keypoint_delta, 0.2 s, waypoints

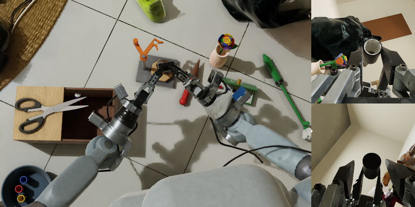R 44 1155 303, -75 -38 54, -9 87 49, 46. L 17 1157 297, 58 -18 80, 4 -97 -25, 23. Camera 1435, 0 99 17, 100 0 0

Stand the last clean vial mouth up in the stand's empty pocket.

R526502503500497497500504502 L500500500499522506501477494
